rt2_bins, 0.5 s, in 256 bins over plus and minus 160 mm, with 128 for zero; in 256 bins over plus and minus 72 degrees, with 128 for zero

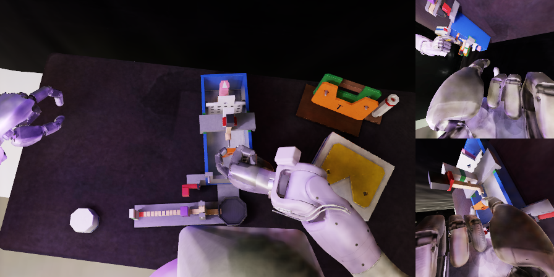R 423 7 152, 83 34 -43, 25 -93 -27, 23, tips -55 -79 195, -49 -107 195, -28 -77 100, -9 -79 93, 10 -87 83. L 445 394 285, 34 -51 -79, 94 22 26, 22, tips -48 80 195, -46 109 195, -23 75 103, -3 77 97, 16 85 87. Camera 180 48 1045, 29 2 -96, 8 -100 0

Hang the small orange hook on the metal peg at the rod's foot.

0 131 128 118 129 129 128 225 128 128 128 128 128 128 128 128 128 128 128 128 128 128 128 128 128 128 128 128 128 190 128 128 128 128 128 128 128 128 128 128 128 128 128 128 128
